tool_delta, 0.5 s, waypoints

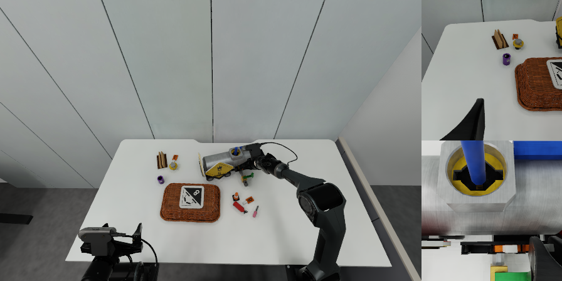R 183 824 528, -13 82 56, 97 -1 25, 9. L -290 643 173, -3 52 86, 100 5 1, 100. Camera 955, -1 77 63, 100 2 0

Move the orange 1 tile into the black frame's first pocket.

R551487424501509501491 L500500500500500500500
